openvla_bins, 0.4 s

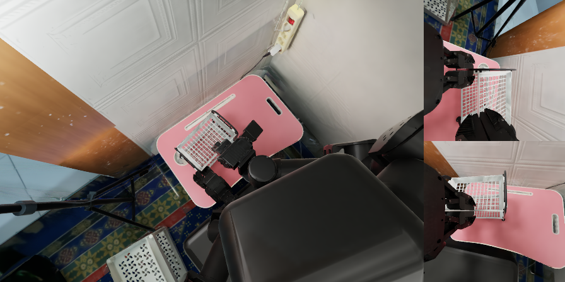R 29 44 993, -19 3 98, 70 71 12, 2. L -50 130 1043, -54 -36 76, 69 -71 16, 5. Camera 1153, -1 -23 -97

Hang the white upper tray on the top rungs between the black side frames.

128 129 132 126 130 127 0 128 128 128 128 128 129 0
